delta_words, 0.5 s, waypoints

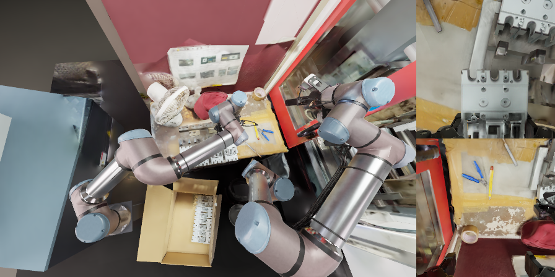R 452 559 389, -8 87 48, -98 1 -19, 88. L 200 893 411, 0 100 1, -93 0 -37, 75. Camera 974, 8 94 33, 100 -8 0

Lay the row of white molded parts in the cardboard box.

L right 1 up 34 near 1 tipaway 0 close 41
